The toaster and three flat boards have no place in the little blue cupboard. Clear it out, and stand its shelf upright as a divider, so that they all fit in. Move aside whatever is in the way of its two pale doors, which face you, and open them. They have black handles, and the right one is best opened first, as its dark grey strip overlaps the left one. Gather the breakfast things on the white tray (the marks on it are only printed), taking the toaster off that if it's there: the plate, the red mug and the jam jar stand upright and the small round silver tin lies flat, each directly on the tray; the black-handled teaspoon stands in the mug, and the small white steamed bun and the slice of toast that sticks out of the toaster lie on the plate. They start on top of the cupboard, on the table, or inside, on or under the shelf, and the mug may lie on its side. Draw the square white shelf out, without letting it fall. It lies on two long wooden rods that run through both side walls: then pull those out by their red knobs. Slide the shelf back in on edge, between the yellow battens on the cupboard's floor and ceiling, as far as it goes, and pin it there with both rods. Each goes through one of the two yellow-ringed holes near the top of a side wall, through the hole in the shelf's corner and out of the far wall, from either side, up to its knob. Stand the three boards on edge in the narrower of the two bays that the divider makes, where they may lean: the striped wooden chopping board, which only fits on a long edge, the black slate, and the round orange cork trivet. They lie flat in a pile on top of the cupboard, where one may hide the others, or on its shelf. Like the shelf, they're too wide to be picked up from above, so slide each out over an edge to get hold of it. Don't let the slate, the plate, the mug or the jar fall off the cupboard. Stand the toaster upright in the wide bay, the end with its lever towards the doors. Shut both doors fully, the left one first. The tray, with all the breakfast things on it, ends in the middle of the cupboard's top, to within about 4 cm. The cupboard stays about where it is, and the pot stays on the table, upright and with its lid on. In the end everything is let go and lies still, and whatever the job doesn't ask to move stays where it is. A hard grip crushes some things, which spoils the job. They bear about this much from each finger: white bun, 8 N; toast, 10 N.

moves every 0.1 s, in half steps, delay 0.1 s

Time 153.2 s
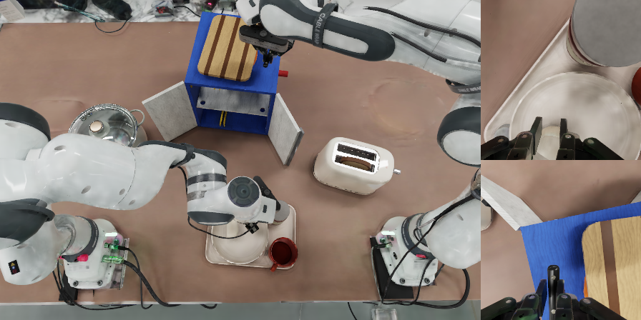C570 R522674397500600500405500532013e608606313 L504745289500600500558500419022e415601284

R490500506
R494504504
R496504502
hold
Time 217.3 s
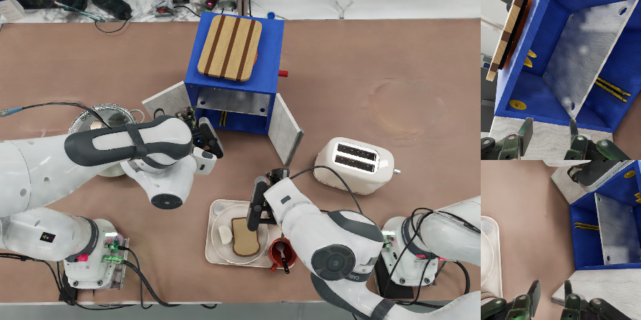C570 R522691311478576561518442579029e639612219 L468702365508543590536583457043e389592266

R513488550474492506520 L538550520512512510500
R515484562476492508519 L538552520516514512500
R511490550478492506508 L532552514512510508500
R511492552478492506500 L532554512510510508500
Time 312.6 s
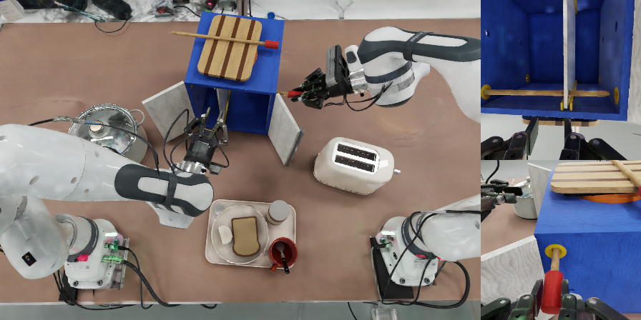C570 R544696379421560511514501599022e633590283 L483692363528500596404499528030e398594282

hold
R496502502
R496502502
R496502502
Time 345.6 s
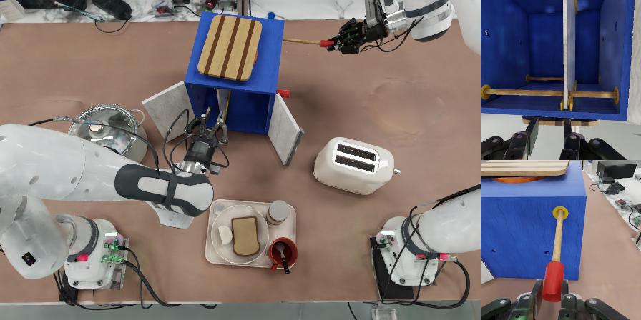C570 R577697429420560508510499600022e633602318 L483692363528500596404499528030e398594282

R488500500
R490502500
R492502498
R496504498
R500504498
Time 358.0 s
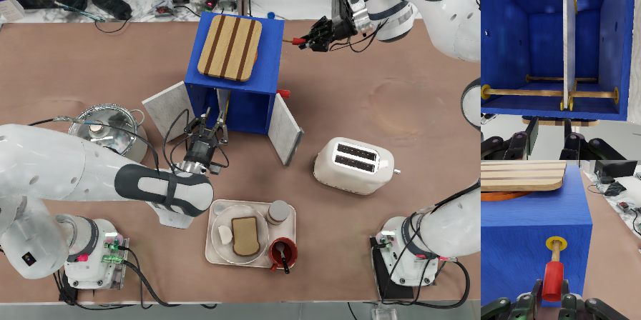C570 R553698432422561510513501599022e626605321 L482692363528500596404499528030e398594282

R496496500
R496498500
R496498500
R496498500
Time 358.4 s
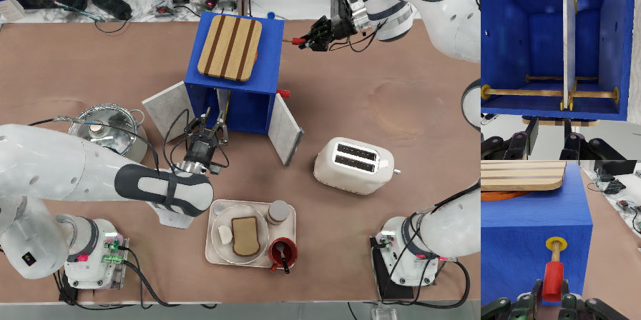C570 R553697432423563510513501599022e626604320 L482692363528500596404499528030e398594282

hold
hold
hold
hold
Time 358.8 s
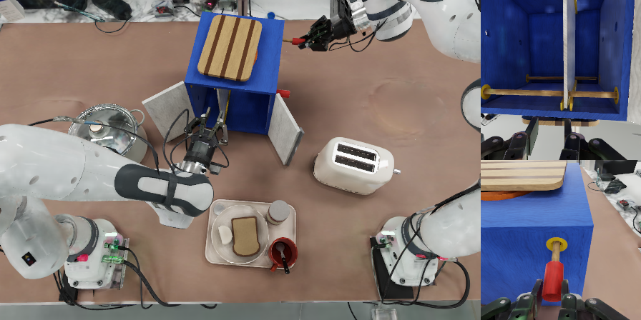C570 R553697432423563509513501599022e626604320 L482692363528500596404499528030e398594282

hold
R494500502
R490500502
R486500504
R482500504
R480500506
R478500506
R478500506
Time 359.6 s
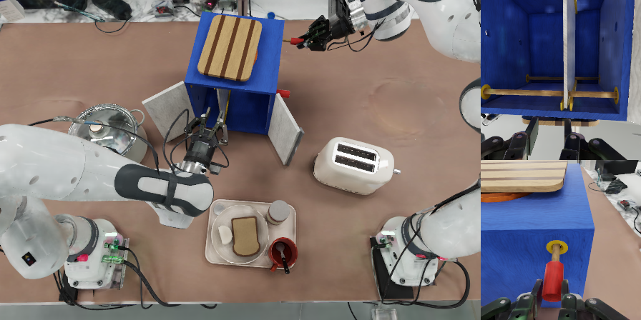C570 R551697432423563509512501599022e625605321 L482692363528500596404499528030e398594282

R476500506
R476500506
R476502506
R476502506
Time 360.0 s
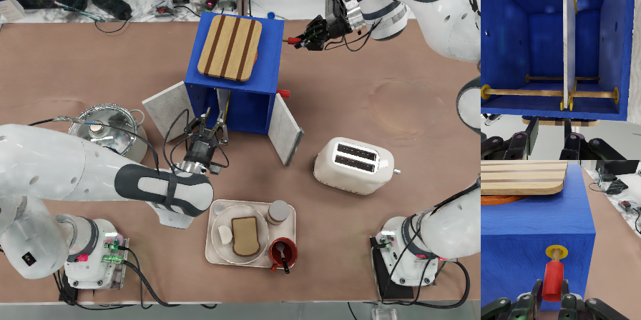C570 R549697432423563509512501599022e624605321 L482692363528500596404499528030e398594282

R476502506
R476502506
R476500506
R476500506
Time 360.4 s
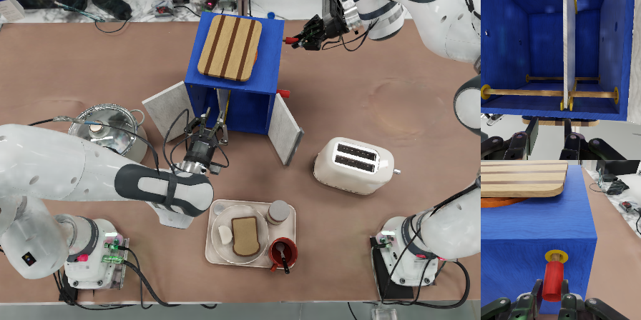C570 R547697432423563509512501599022e623606322 L482692363528500596404499528030e398594282

R476502506500502500490
R480502504
R484502504
R488502504
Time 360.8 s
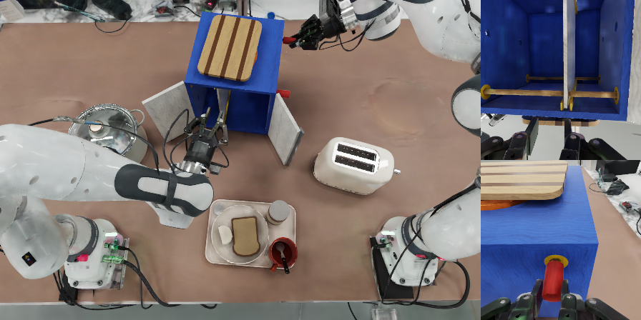C570 R545697433423563509512501599022e623606322 L482692363528500596404499528030e398594282

R490502504
R490502504
R490502504
R490502504
R492500504
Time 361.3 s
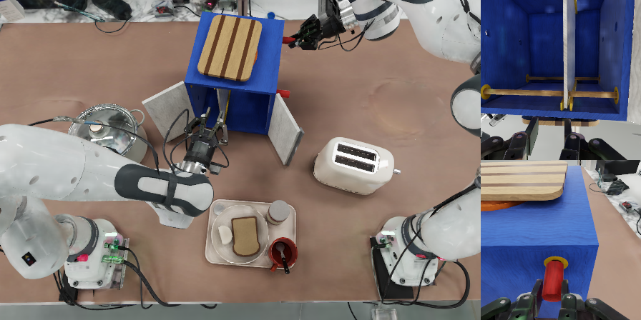C570 R544697433423563509513501599022e623606322 L482692363528500596404499528030e398594282

R496500502
hold
R492500502
R486500504
R480500504
R474500504
R474500504
R474500504
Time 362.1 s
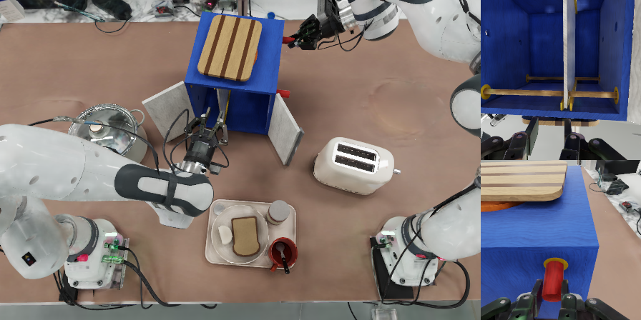C570 R544697433423564509513501599022e622606322 L482692363528500596404499528030e398594282

R474500504
R474500504
R474500504
R474500504
R474500504
R474500504
R480500504 L494472506492498494540
R484500502 L488444512482496490540
R490500502 L482418518474496484540
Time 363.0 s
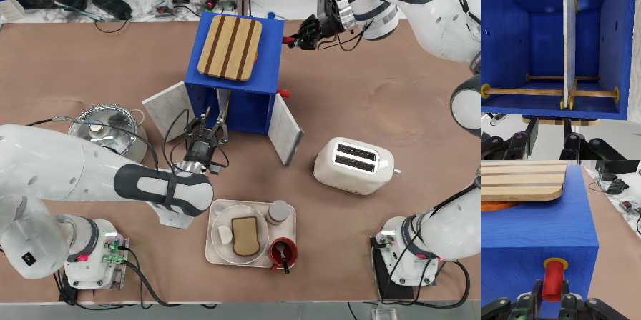C570 R544697433424564509513501599022e622606322 L482691363527502596404502527042e395593279

R490500502 L484418518478496486540
R492500500500500500522 L480408520478496486531
R494500500500500500522 L480414520476494486519
R498500500500500500522 L478416522472494486507
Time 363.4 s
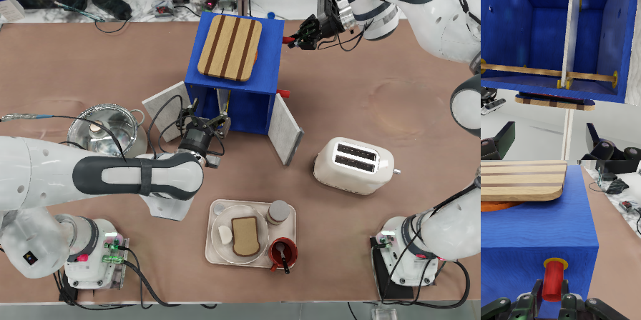C570 R544697433424564509513501599029e622607322 L480678366526510596404513525085e382591269

R500500502500500500516 L484432520476494488500
R508498504502500500505 L488426522476496486500
R512498506 L488424524474496486500
R514496506 L488418528470496484500
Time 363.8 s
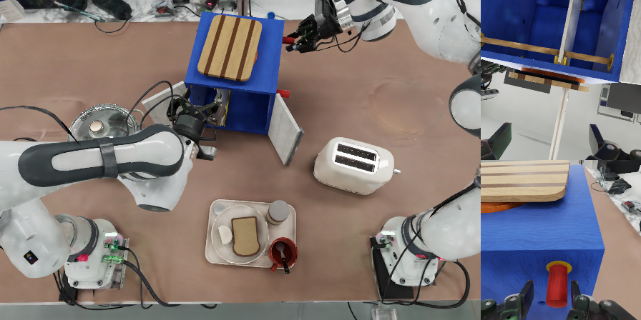C570 R542698432423564508512502599045e622607322 L477667367524519595405522520085e372591261

R514496506 L492430526476496488500
R514494506 L492424526478496486500
R516494506 L492422526476496486500
R516492504 L492416528472496484500
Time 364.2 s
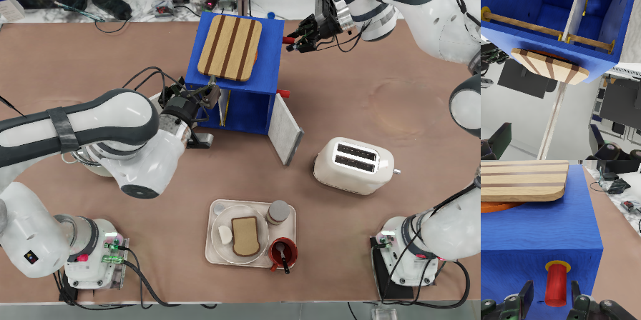C570 R543698432424564509513502599045e622607322 L474656370523529593406531514085e365593257

R516494502 L494428528478498486500
R548462495500500500500 L490404532472498482500
R582430489498502502500 L486388534466496478500
R596388475488512508500 L484362538460496474500
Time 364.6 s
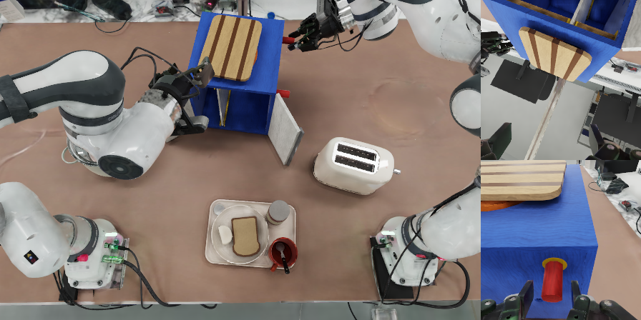C570 R546696434424564509513501599045e624605321 L471643373523540589409541505085e359594255

R598356459478522516500 L484346542458496472500
R573388451480518514500 L492392532470498480500
R563388439478520516500 L494418532470496482500e492496538
R559390433472524520500 L498440534464494480500e505490544
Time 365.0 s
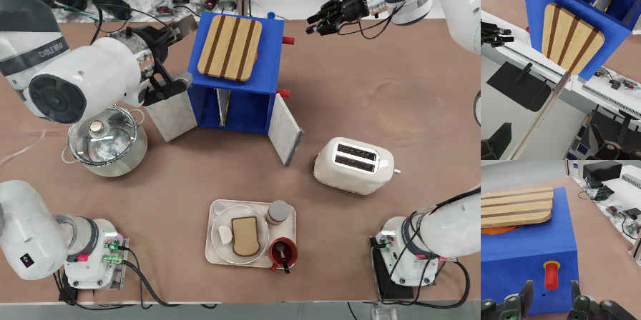C570 R558678433421560512523511597045e629600314 L467622377528551581416554496085e352596257

R555394433468528522500 L500450538460492480500
R553394433468530526500 L499454546460492480500
R543412438474526524500 L505468544466494484500
R531430430474526530538 L513478548462494484500
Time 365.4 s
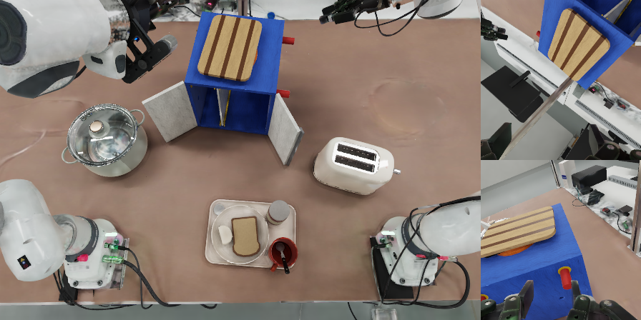C570 R565663428419556515535527590045e633595304 L463614379533561572424562482085e350596260

R523444424472528534538 L517484552458492482500
R515462414468530538537 L517484558454492479500
R511474408466532540526 L517482564454492477500
R505488402466532540515 L517484564452492477500
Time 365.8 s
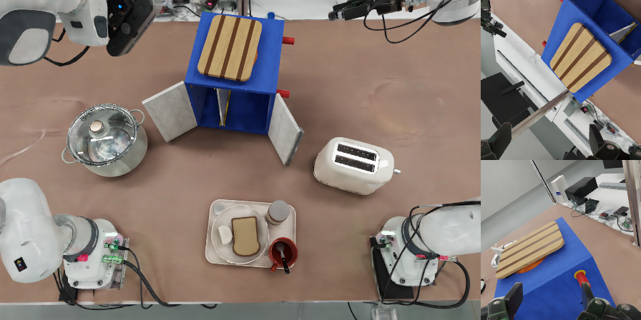C570 R566658420413546518541546579079e636592294 L462611383540571558433566466085e351595266

R501498402468534542500 L515486564452490477500
R495508400468534540500 L517490562454490477500
R489516398468534540500 L517494562454490477500
R487522402468534540500 L519502562454492477500
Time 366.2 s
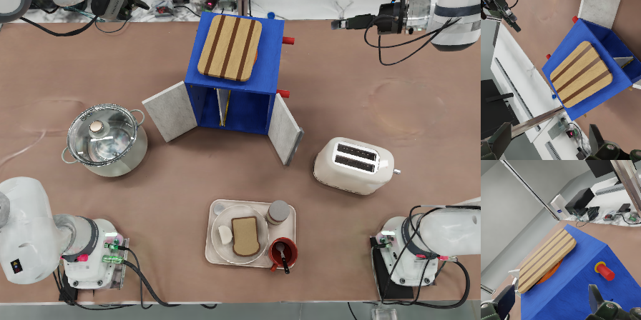C570 R565660409409533525541566563082e639590285 L460609388550576542446565447085e354594273

R487524406468534540500 L519506562454492477500
R491528414468532540500 L519518564456490477500
R493530420468532540500 L521528564456490479500
R495530430470530538500 L523552562460490482500
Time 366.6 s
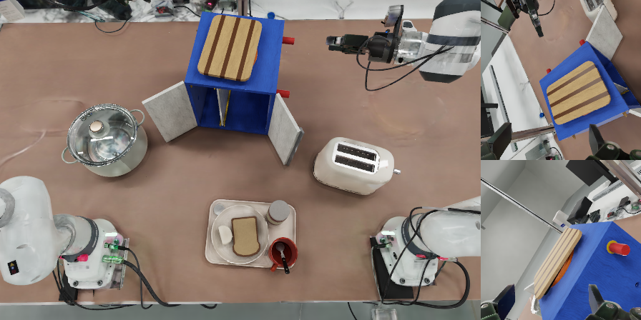C570 R561666399408521533535583544082e640589278 L460611394561575525458557429085e358593279

R497532438472530536500 L525572560462492484500
R501522450480524528500 L525566552472494488500
R501520456482524526500 L525574550472494490500
R500518460482524528500 L525578548472494488500
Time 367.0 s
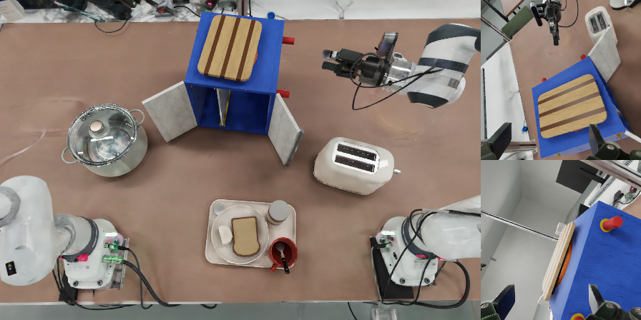C570 R559673393410514541527593527082e640589276 L461621399569571513467547418085e364592284

R500514462484522526500 L521578546474494490500
R500520462484522528500 L519588548474494490500
R500522464484524530500 L519592548472492488500
R502524468484522528500 L519588546474494490500
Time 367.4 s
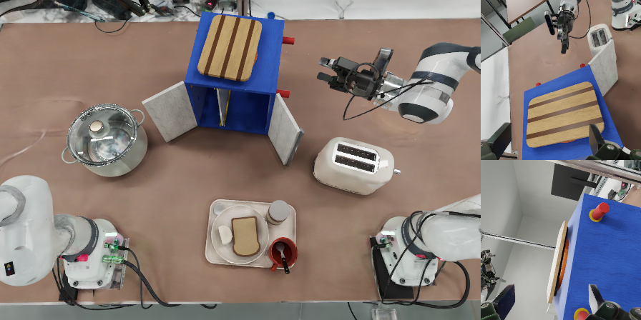C570 R557677389413508549516598513082e640589276 L463632403576564503474536410085e371592289

R498530470484522526500 L517594550474494490500
R496534476484522526500 L517596552472494490500
R494532482484522524500 L513592552476494492500
R490524494490516516500 L509600556474492494500
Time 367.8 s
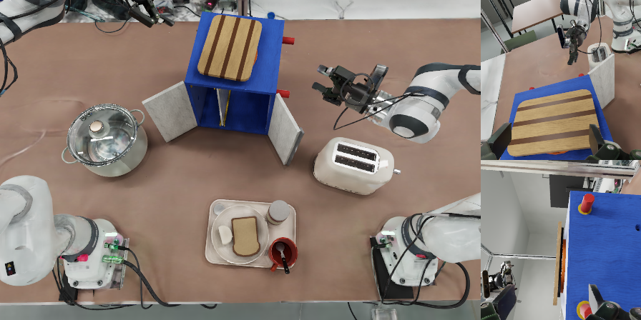C570 R555682385417503556505600502082e639589277 L465643406583555495480523405085e382593294

R486514508496512510500 L511602558474494492500
R488504516500510506500 L509594556476494492500
R492498518502508504500 L511596556476496494500e581548579
R498496514502508504500 L513590552478496494500
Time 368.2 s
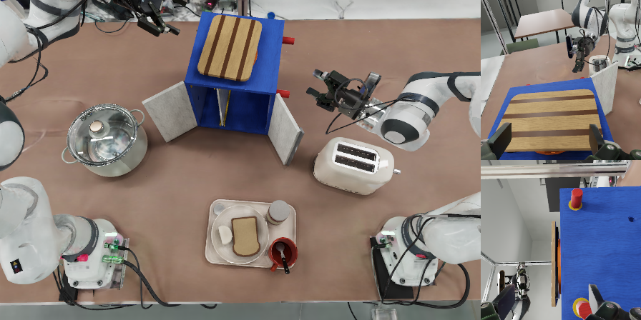C570 R552685385418502557501600498082e637590280 L465655411588547491485510402085e392597301

R502494512504508502500 L513580546482498494500
R506494508504508502500 L510570542486498496500
R506494506504508502500 L512562534492500500500
R506494506504508502500 L512554528
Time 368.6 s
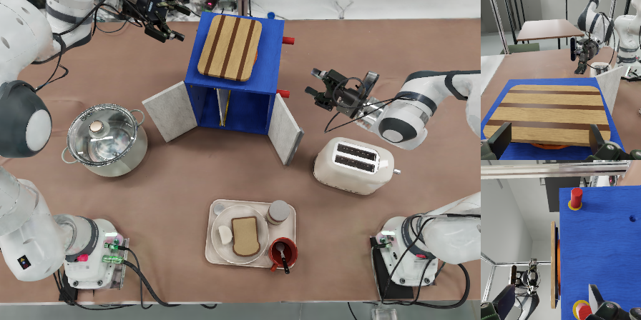C570 R552684386418502558501600498082e636590282 L466664414591541489488501401085e397601307

R506496504504506502500 L514546522
R504498500 L512536520
R504500498 L508534520
R504502496 L508536522
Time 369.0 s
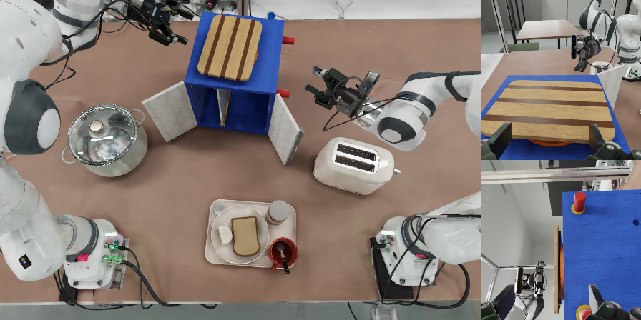C570 R552684387420500560500600500082e636590282 L467667414591541488487500401085e399602309

R504502496 L508540522
R504502496 L508544520
R504500496 L508544520
L506540520
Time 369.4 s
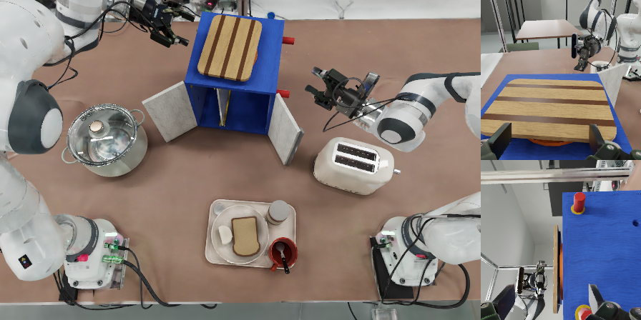C570 R552684387420500560500600500082e636590282 L468669414591541488487500401085e400603309

L504534520
R502496500 L502528520
R502496500 L502526520
R502496500 L502524518
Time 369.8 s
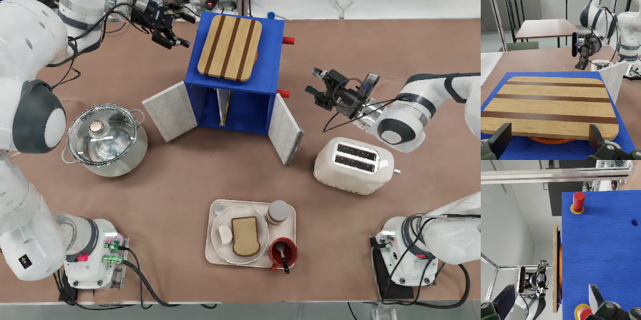C570 R552684386420500560500600500082e636590282 L468671415590541489487500401085e401604311

R502496500 L504518514
R502496500 L504510508
R502496500 L502502504
R502496500 L500496500
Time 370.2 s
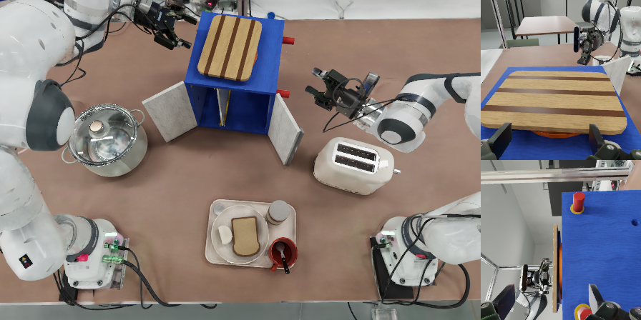C570 R552684386420500560500600500082e636590282 L469674417590543488486501401085e403606312

L498492498
L496492496
L496494496
L498496496
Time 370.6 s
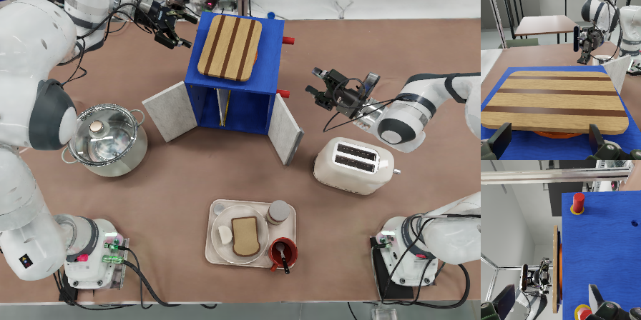C570 R552684387420500560500600500082e636590282 L469674417590543488486501401085e403606313

L498496496
L498496496
L498496496
L498496496
L500496494
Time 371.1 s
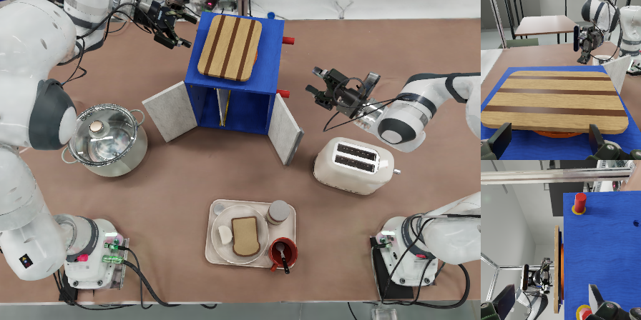C570 R552684387420500560500600500082e636590281 L469674417590543488486501401085e403606313

L500496494
L500496494
L500498494
L500498494
L500500494
L502502496
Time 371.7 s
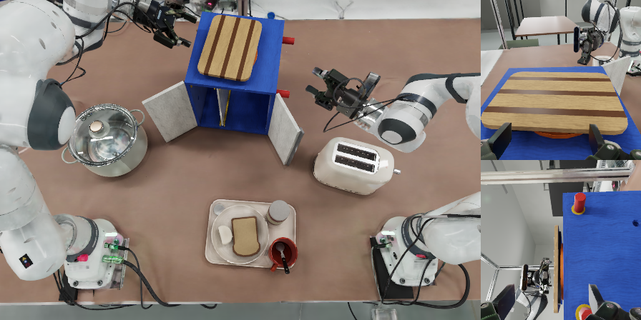C570 R552684386420500560500600500082e636590281 L468673417590542488486501401085e403606313

L502502496
hold
hold
hold
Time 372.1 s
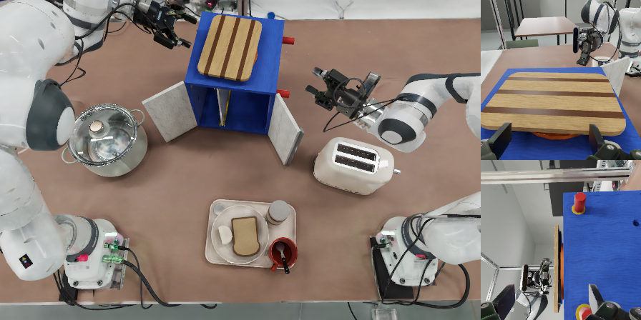C570 R552684386420500560500600500082e636590281 L469673416590542488486501401085e402605312

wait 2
L502516502
L506532502
L510546500
L514554504
L514546508
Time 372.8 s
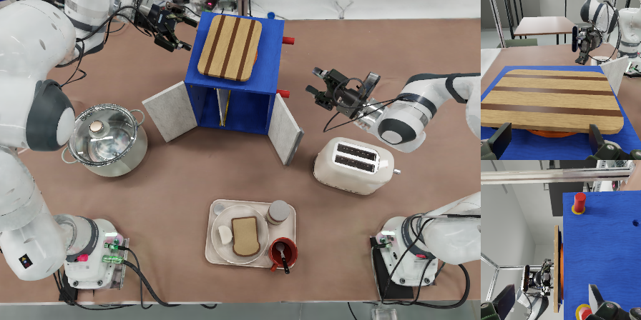C570 R552684386420500560500600500082e636590281 L469676415590542487486498401085e403606312

L514546514
L514544518
L512540518
L510536520
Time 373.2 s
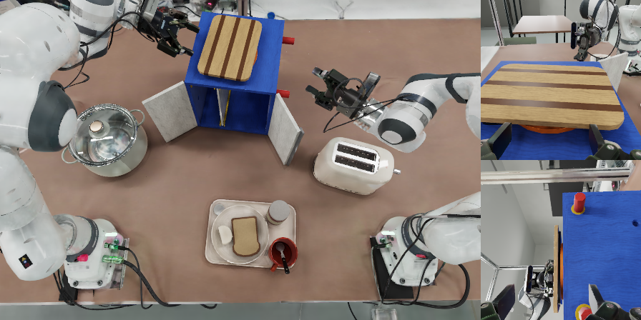C570 R552684386420500560500600500082e636590281 L470680414590542487486498401085e404606312

L508534520
L508532520
L506532520
L506532520
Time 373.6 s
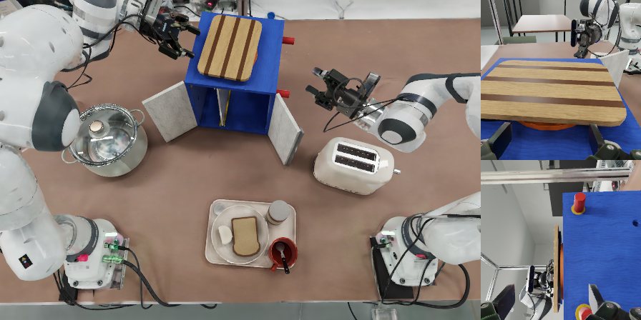C570 R552684386420500560500600500082e636590281 L470682414590542487486498401085e404607313

L506534520
L506534522
L506534522
L506530522
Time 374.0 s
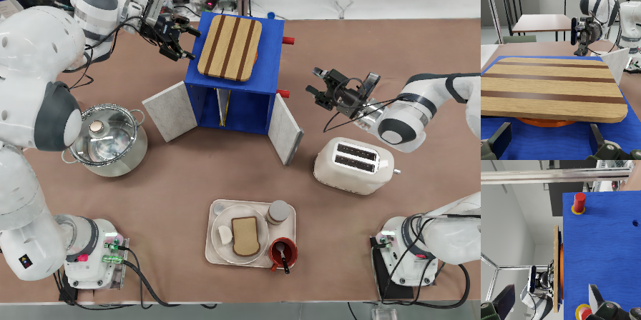C570 R552684386420500560500600500082e636590281 L470684413590542487486498401085e405607313

L506526522
L506522522
L504520522
L504518518
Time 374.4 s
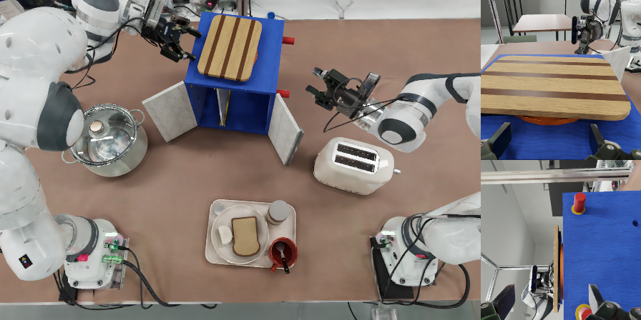C570 R552684386420500560500600500082e636590281 L471686414590542488487499401085e405608314

L502514516
L500508512
L500508508
L498510506
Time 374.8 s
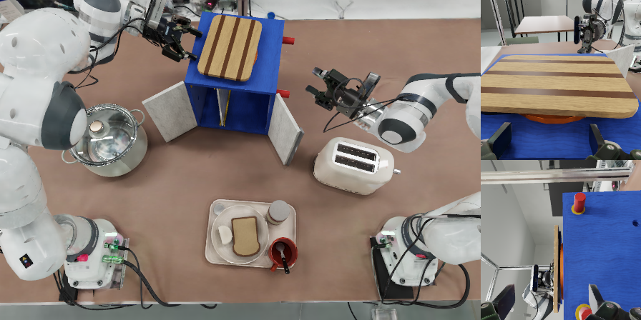C570 R552684386420500560500600500082e636590281 L471686416590542488487501401085e406609315

L498510502
L498510500
L498510498
L506510498
